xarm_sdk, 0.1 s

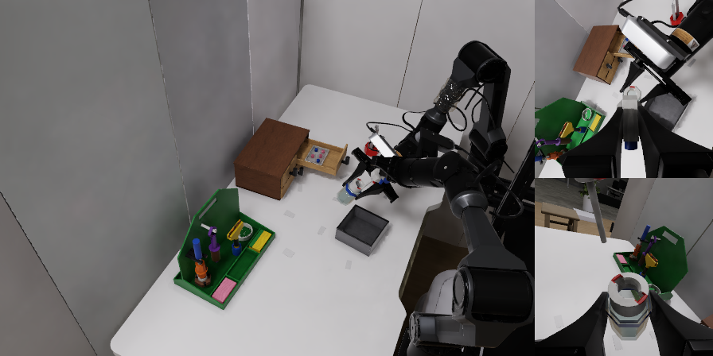R 272 17 177, 49 85 -20, 84 -40 37, 40. L 197 50 304, 60 -46 -65, -79 -42 -44, 14. Camera 95 842 1046, 32 -63 -71, -89 -45 0
right.set_servo_cartesian([271.8, 16.9, 177.1, 117.7, -65.1, 124.6])
right.set_gripper_position(340)
left.set_servo_cartesian([196.7, 50.5, 303.6, -146.2, -38.2, -84.6])
left.set_gripper_position(117)

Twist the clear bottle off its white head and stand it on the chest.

right.set_servo_cartesian([297.4, -6.0, 180.4, 120.7, -68.1, 116.3])
right.set_gripper_position(250)
left.set_servo_cartesian([196.8, 50.5, 303.6, -146.2, -38.2, -84.6])
left.set_gripper_position(0)
